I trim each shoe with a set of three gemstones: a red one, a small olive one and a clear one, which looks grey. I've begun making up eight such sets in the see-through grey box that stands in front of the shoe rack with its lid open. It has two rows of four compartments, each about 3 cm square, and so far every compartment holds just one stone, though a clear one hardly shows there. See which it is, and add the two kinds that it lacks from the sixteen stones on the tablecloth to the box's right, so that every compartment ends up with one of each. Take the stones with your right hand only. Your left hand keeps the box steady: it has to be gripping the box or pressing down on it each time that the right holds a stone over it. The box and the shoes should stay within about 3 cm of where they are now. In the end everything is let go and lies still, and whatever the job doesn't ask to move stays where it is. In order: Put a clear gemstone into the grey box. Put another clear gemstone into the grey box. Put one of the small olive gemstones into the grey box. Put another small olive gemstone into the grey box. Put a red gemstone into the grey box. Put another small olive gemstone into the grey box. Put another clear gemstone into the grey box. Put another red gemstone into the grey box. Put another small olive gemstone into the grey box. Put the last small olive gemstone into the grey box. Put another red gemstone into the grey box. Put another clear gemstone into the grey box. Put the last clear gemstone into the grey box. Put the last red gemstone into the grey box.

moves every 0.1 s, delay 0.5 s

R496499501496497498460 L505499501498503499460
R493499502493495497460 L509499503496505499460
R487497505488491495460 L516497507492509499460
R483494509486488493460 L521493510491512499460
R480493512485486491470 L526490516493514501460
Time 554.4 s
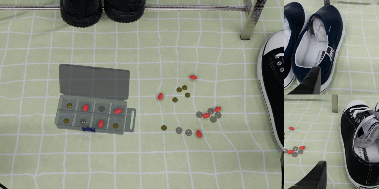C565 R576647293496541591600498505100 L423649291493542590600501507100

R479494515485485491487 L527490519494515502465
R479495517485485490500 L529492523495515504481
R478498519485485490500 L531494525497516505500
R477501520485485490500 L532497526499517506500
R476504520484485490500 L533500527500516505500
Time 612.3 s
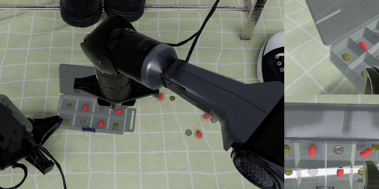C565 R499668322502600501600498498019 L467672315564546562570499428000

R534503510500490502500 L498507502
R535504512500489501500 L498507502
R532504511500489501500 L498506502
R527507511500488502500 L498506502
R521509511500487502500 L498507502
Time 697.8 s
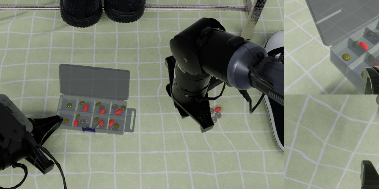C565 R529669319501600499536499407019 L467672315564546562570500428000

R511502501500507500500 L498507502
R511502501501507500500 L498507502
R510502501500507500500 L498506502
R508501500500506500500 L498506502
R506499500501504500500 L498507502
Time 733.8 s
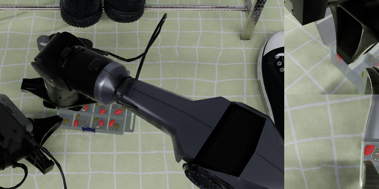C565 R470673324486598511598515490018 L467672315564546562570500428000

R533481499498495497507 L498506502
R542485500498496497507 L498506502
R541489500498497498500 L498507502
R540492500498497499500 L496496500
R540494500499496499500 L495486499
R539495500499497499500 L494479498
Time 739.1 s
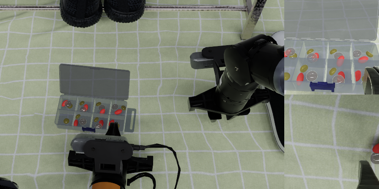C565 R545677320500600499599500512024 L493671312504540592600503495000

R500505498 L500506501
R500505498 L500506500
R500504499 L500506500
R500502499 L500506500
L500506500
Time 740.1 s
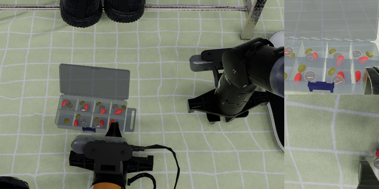C565 R545679320501600499599499511024 L494672313504538593600502495000

R500500500499500500489 L499505498
R501500499499500500489 L499505499
R501500499499500500489 L499504499
R501489499 L499503499
R501477499 L499503499
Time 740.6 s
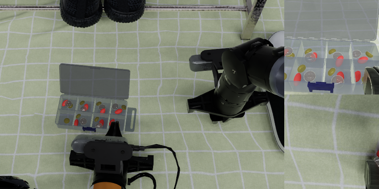C565 R545679320501600499599499511012 L494672313504538593600502495000

R489472503501502500490 L499503499
R476469509503503502490 L499503499
R464473511505504503490 L499503499
R458477509505503503490 L499503499
R456481506505503502490 L499503499
R471487504503502501490 L499503499
R471490503503503501490 L499503499
R467490503503503502490 L499503499
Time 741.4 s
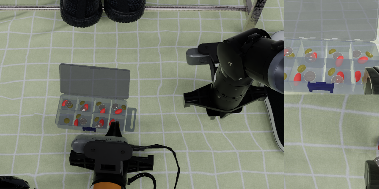C565 R540672321501600499600500509012 L494672313504538593600502495000

R459489503504504502490 L499503499
R470490502503502502490 L499503499
R469491501503502502490 L499503499
R466491501503503502490 L499503499
R459490502504504502490 L499503499
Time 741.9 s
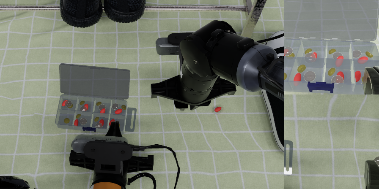C565 R525669323499600504600501505012 L494672313504538593600502495000

R470491500503502501490 L499503499
R470491499503502501490 L499503499
R466492499503502502490 L499503499
R459491500504503502490 L499503499
R470492499503502502490 L499503499
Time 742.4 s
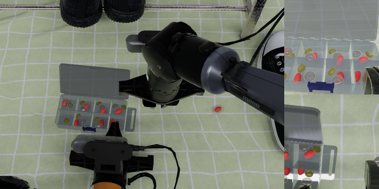C565 R510668323497600508600503501012 L494672313504538593600502495000

R470492498503502502490 L499503499
R466492497503503502490 L499503499
R459492497504504502490 L499503499
R470492497503502502490 L499503499
R470493495502502502490 L499503499
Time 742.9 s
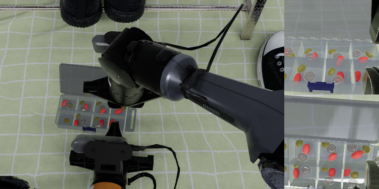C565 R496668322496599512600504499012 L494672313504538593600502495000

R469493494502502502490 L499503499
R469493495502503501490 L499503499
R472493494 L499503499
R482493496 L499503499
R487493495500502501490 L499503499
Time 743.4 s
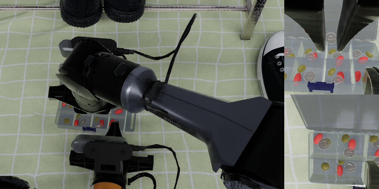C565 R482669320494599516600506496012 L494672313504538593600502495000

R488493494 L499503499
R489493495501503501490 L499503499
R490493495 L499503499
R493495496 L499503499
R496497498 L499503499
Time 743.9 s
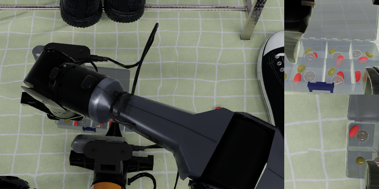C565 R472670318495598517600507493012 L494672313504538593600502495000

R498499500 L499503499
R498500501 L499503499
R499500501 L499503499
R499498501 L499503499
R499496501 L499503499
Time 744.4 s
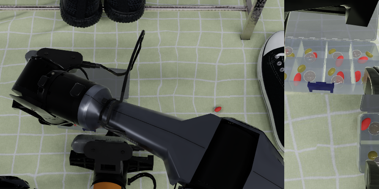C565 R469671316495598517599506490012 L494672313504538593600502495000

R499495501 L499503499
R499495501 L499503499
R499494501 L499503499
R499495501 L499503499
R499495501 L499503499
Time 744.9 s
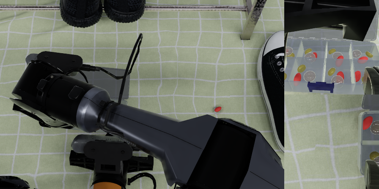C565 R470673316496598517599506490012 L494672313504538593600502495000

R499495501 L499503499
R499496500 L499503499
R499496500 L499503499
R499496500 L499503499
R500497501 L499503499
L499503499
L499503499
L499503499
L499503499
R500503500 L499503499
R500507500 L499503499
R500506500 L499503499
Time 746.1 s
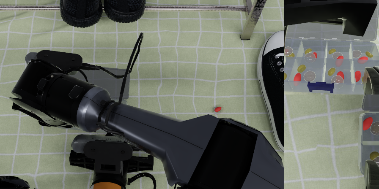C565 R469672316495598518599507490012 L494672313504538593600502495000

R500506499 L499503499
R501505499499500500514 L499503499
R501505499499500500506 L499503499
R501505499 L499503499
R501505499 L499503499
R500504499 L499503499
R500502499 L499503499
L499503499
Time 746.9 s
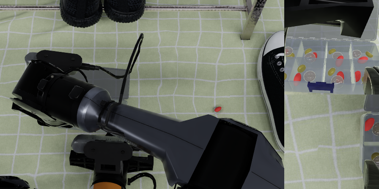C565 R469672317494598518599507490020 L494672313504538593600502495000

R500493499 L499503499
R500484499 L499503499
R511482505498506500500 L499503499
R521481511497512500500 L499503499
R533484514497515500504 L499503499
R542488514496516499500 L499503499
R545491512496515499500 L499503499
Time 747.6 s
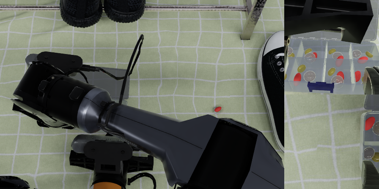C565 R469673316494598518599508490018 L494672313504538593600502495000

R545494509496514500500 L499503499
R544496507497513500500 L499503499
R542497507497513501500 L499503499
R542498506497513501500 L499503499
R543499505497513501500 L499503499
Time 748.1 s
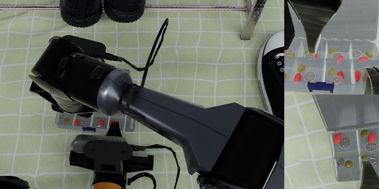C565 R481667320498599514596506473021 L494672313504538593600502495000

R543500505497513501500 L499503499
R542500504498513501500 L499503499
R542501504498513501500 L499503499
R542501504497513501500 L499503499
R543502503497513501500 L499503499
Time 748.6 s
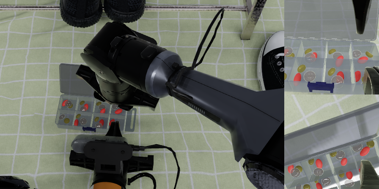C565 R500666322500600510590504456021 L494672313504538593600502495000

R544503502497513500500 L499503499
R543503502497513500500 L499503499
R543504502497513500500 L499503499
R543505501497513501500 L499503499
R542506500497512501500 L499503499
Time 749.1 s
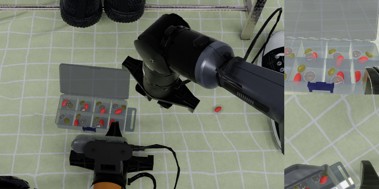C565 R518666324501600505580503440021 L494672313504538593600502495000

R528504500498508501500 L499503499
R522508500498509500500 L499503499
R520511499498510500500 L499503499
R519511499497511500500 L499503499
R512513499498507500500 L499503499
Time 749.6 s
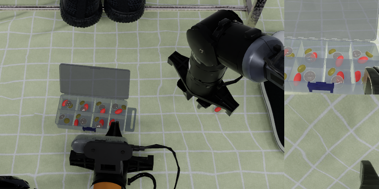C565 R536668324501600501567500426021 L494672313504538593600502495000

R506514500499504500500 L499503499
R502513499 L499503499
R502513499 L499503499
R502513499 L499503499
R502513498 L499503499
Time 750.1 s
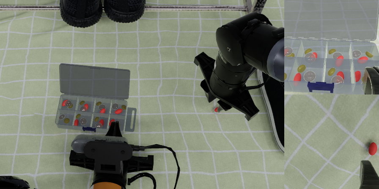C565 R544671324501600499558498419021 L494672313504538593600502495000

R502513498 L499503499
R502512498 L499503499
R502511499 L499503499
R502509498 L499503499
R502509498 L499503499
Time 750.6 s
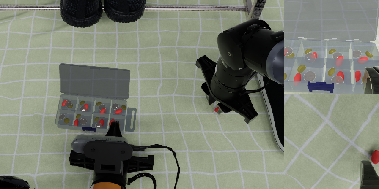C565 R544675324501600499558499418021 L494672313504538593600502495000

R502507498 L499503499
R502506498 L499503499
R502505498 L499503499
R502505498 L499503499
R503505498 L499503499
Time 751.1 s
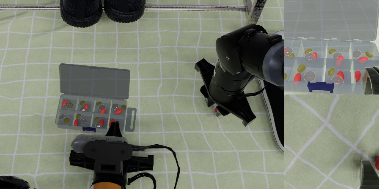C565 R544678324501600499558499418021 L494672313504538593600502495000

R502504498 L499503499
R502503498 L499503499
R502502499 L499503499
R501501499 L499503499
R501501499 L499503499
R502501499499500500479 L499503499
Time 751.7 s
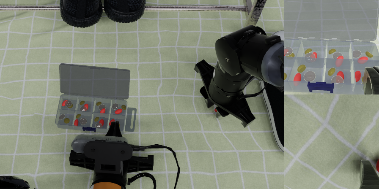C565 R544679324501600499557499418021 L494672313504538593600502495000

R502501499499500500479 L499503499
R501501499499500500492 L499503499
R500501500499500500492 L499503499
R501501500499500500492 L499503499
R501489499 L499503499
R500478500 L499503499
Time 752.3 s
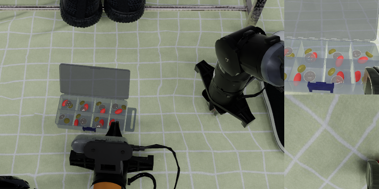C565 R545679324501600499557499418009 L494672313504538593600502495000

R488472498501493500492 L499503499
R475469499504487502492 L499503499
R463473500506484502492 L499503499
R456478500506484502492 L499503499
R454481500506485502492 L499503499
R454484500506486502492 L499503499
R454488500506486501492 L499503499
